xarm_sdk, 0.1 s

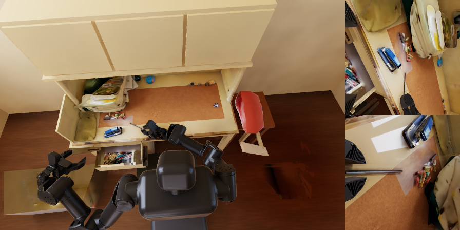R 476 203 16, 44 71 -54, 85 -53 -1, 21. L 262 550 214, 71 -39 -58, -48 -88 1, 94. Camera -100 8 1306, 46 -2 -89, -8 -100 -2
right.set_servo_cartesian([475.6, 203.1, 15.9, -179.2, -57.0, 57.3])
right.set_gripper_position(188)
left.set_servo_cartesian([262.3, 549.5, 213.7, 178.9, -54.5, -27.6])
left.set_gripper_position(850)

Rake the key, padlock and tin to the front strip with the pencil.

right.set_servo_cartesian([476.5, 201.4, 15.0, -179.7, -56.8, 57.7])
right.set_gripper_position(177)
